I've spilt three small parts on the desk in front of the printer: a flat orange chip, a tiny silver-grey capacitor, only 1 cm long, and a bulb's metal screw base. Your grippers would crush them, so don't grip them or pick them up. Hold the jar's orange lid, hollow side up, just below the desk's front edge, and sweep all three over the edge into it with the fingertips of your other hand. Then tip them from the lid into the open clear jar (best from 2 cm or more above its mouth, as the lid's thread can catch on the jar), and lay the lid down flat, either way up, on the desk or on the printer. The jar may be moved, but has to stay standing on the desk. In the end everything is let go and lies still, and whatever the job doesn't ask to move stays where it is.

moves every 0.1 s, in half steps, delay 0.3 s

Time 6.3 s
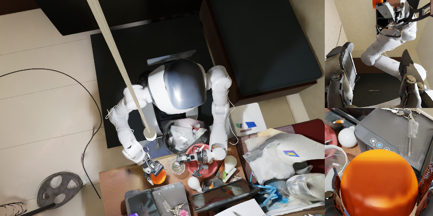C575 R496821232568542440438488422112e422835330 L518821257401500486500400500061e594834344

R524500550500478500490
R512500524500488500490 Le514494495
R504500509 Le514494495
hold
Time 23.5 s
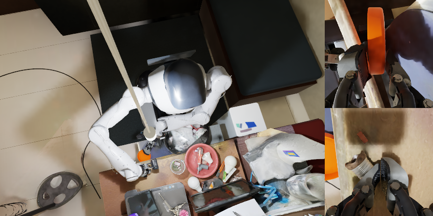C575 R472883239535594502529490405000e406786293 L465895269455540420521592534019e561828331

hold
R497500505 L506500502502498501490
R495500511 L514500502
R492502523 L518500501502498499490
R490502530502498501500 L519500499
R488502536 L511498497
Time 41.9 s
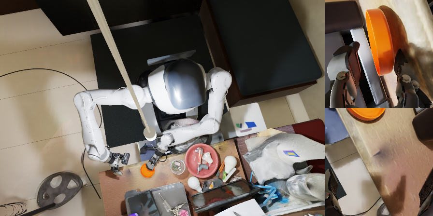C575 R434858244558573464481470407120e385779339 L473878244452545425525589538048e572814313

L535450555508504500529
L536422553503506505525
L532404552500508506539e580484503
L534404552500508506526e575486507
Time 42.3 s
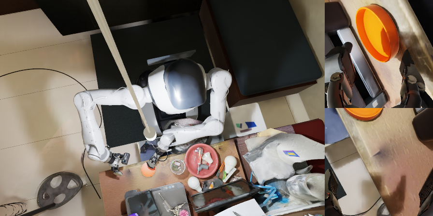C575 R434858244558573464481470407120e385779339 L477876251456561434533579551067e578810310

L525424540500504508525
L518448525498502506512
L509476513499502502507
L503490503
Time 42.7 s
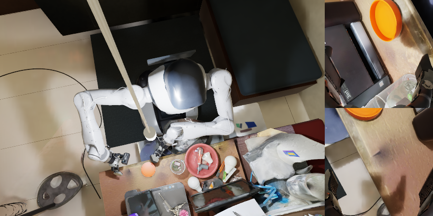C575 R434858244558573464481470407120e385779339 L484859261451560436533580550110e592807310

hold
hold
hold
hold
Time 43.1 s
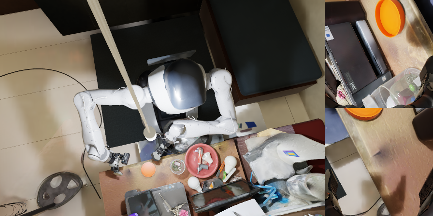C575 R434858244558573464481470407120e385779339 L485854264450559436532581549119e595806311

hold
hold
hold
hold
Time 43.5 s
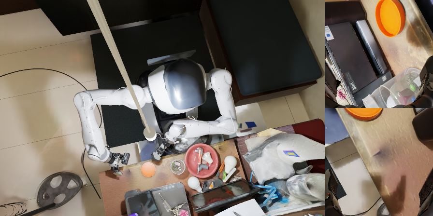C575 R434858244558573464481470407120e385779339 L486854264450559437532581549119e596805311

hold
hold
hold
hold
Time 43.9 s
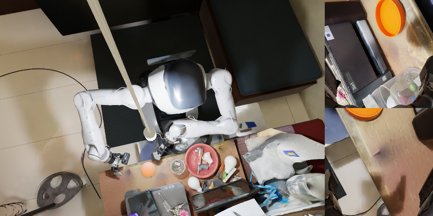C575 R434858244558573464481470407120e385779339 L486854264449559437532581549119e596805311

hold
hold
hold
hold
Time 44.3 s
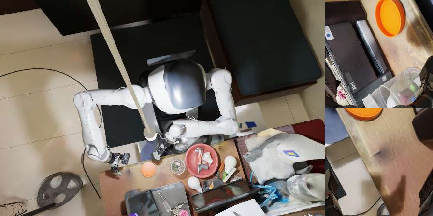C575 R434858244558573464481470407120e385779339 L486854264449559437532581549119e596805311

done
